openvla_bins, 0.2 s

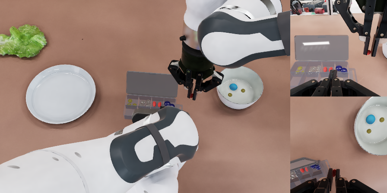R 118 -8 913, 0 64 77, 92 29 -25, 10. L 45 39 936, 9 -49 87, 100 7 -7, 1. Camera 854, -2 -52 -86

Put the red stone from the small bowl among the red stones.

91 131 136 126 100 96 0 128 128 128 128 128 128 0
